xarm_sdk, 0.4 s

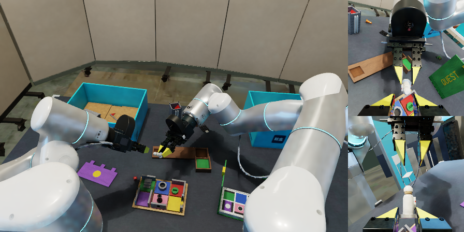R 618 62 177, -81 54 -24, 59 73 -35, 21. L 585 125 231, 37 -64 -67, -59 -72 37, 24. Camera 15 -3 911, 75 3 -66, 7 -100 4
right.set_servo_cartesian([618.2, 61.7, 176.7, -124.0, -64.8, 87.6])
right.set_gripper_position(210)
left.set_servo_cartesian([584.8, 125.2, 230.8, 151.0, -40.0, -19.5])
left.set_gripper_position(242)

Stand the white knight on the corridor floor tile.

right.set_servo_cartesian([622.4, 64.3, 174.2, -120.5, -64.2, 83.9])
right.set_gripper_position(109)
left.set_servo_cartesian([584.8, 125.1, 230.7, 151.1, -40.0, -19.5])
left.set_gripper_position(244)
